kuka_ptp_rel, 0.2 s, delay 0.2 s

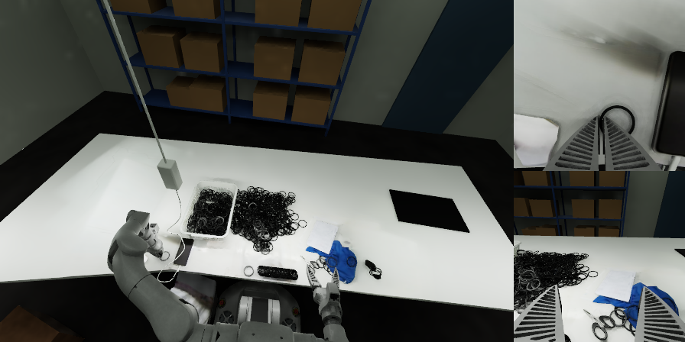R joints -143 4 8 -165 4 -24 6, 355 -262 228, 93 -1 -37, -1 -100 1, 119. L joints -33 62 151 -56 -105 53 -19, 402 598 19, -1 0 -100, 14 -99 0, 6. Camera -51 35 1280, 68 5 -73, 10 -99 3

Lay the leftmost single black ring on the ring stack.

L: PTP_REL {A1 -14.71, A2 8.43, A3 3.03, A4 -10.26, A5 1.52, A6 7.53, A7 8.48}
L: GRIP(0.0)
